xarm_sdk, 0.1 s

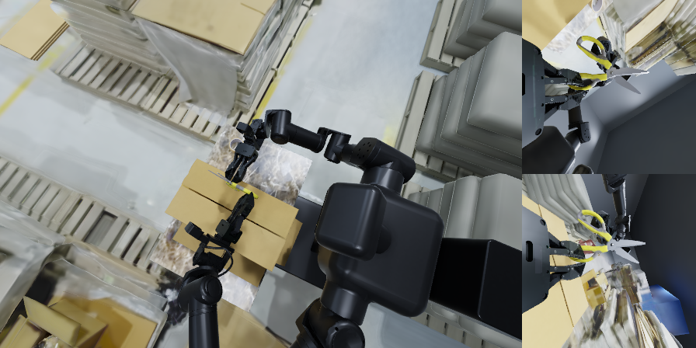R 435 -21 426, 5 100 -4, 96 -6 -27, 10. L 332 0 497, -11 -99 -1, -58 5 81, 10. Camera 248 92 1204, 11 -24 -96, -91 -41 0
right.set_servo_cartesian([435.1, -20.9, 426.5, -98.0, -74.1, 4.7])
right.set_gripper_position(90)
left.set_servo_cartesian([331.7, 0.5, 497.3, 91.0, -35.8, -6.8])
left.set_gripper_position(89)

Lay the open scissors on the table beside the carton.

right.set_servo_cartesian([435.2, -20.9, 426.4, -97.9, -74.1, 4.6])
right.set_gripper_position(0)
left.set_servo_cartesian([331.6, 0.6, 506.7, 90.7, -31.1, -6.7])
left.set_gripper_position(0)
